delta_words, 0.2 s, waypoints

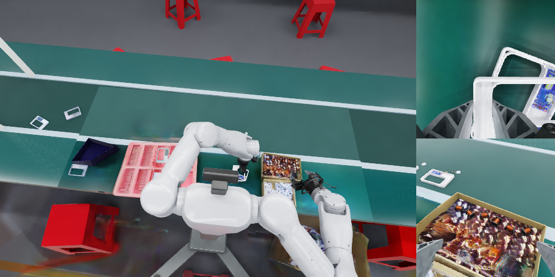R 479 1087 359, -21 59 78, 96 -1 27, 82. L 211 1243 455, 0 100 0, -1 0 -100, 16. Camera 1266, 2 89 46, 100 -2 0

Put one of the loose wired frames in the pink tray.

L left 5 up 15 tipaway 0 close 16
